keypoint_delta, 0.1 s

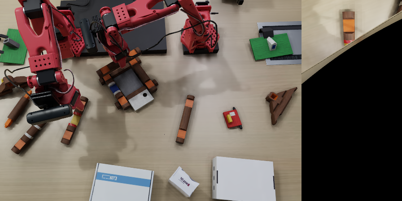R -197 593 214, -1 100 2, -95 -2 31, 29. L -85 587 333, 1 100 0, -55 1 84, 19. Camera 641, -1 93 36, 100 1 0

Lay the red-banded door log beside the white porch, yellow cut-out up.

R500500500496500501504500499 L501507500504499488490500510
